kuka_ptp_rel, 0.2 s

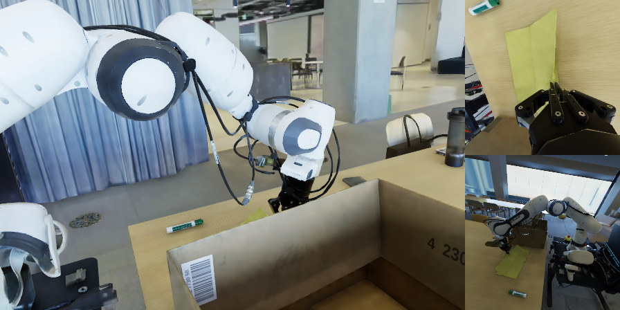R joints 6 61 12 -68 -3 113 110, 661 186 70, -27 6 -96, 96 -10 -28, 9. Camera 277 -449 543, 35 88 -33, 92 -39 -6

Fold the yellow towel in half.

PTP_REL {A1 -0.03, A2 -0.03, A3 0.03, A4 0.08, A5 0.01, A6 -0.11, A7 0.00}
GRIP(0.0)
